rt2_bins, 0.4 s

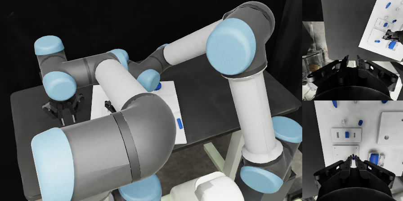R 419 158 61, 0 0 -100, -33 -94 0, 11. L 342 371 209, -1 0 -100, 0 -100 0, 27. Camera -441 413 974, 67 -30 -68, -41 -91 0

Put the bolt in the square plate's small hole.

0 129 126 126 128 128 128 255 128 128 128 128 128 128 174
